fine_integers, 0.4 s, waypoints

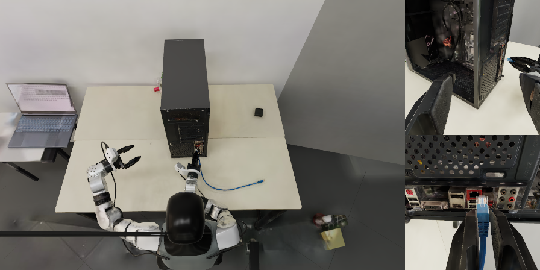R 386 -35 133, 99 -16 -3, 3 0 100, 11. L 340 227 258, 56 -83 -7, -83 -56 1, 58. Camera -112 -33 1160, 51 -3 -86, -3 -100 2
38646,-3523,13350,12981,11176,10740,1053,33992,22668,25765,17037,-8889,15729,5790

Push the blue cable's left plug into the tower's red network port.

39097,-3818,12673,12954,11270,10682,416,33991,22663,25757,17045,-8892,15706,5799
